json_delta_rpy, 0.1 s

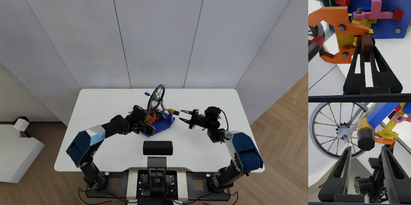R 323 -139 161, 50 81 -30, -70 18 -69, 41. L 293 81 123, 51 -30 -81, -70 41 -59, 12. Camera -139 4 951, 57 2 -82, 2 -100 -1

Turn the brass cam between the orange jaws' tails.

{"right": {"grip": 0.43}, "left": {"rotation": {"roll": -0.1, "pitch": -0.1, "yaw": 0.0}, "grip": 0.26}}
